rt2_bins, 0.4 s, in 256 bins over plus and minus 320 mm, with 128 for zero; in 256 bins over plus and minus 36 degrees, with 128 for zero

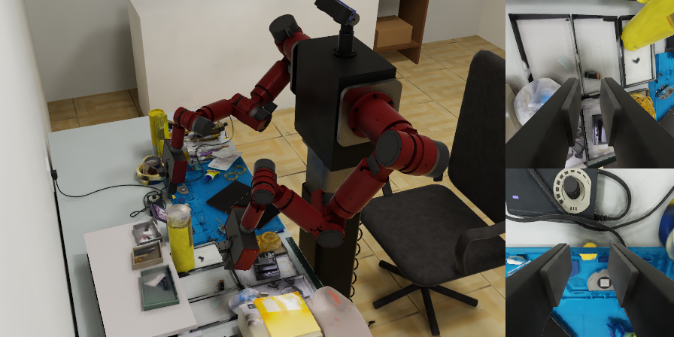R 519 -206 52, 20 -1 -98, 0 -100 1, 36. L 471 296 124, 27 -23 -93, -13 -97 20, 18. Camera 834 1470 1276, -29 -77 -56, -94 35 0

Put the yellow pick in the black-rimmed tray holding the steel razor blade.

0 126 128 128 129 129 128 139 128 128 128 128 128 128 195
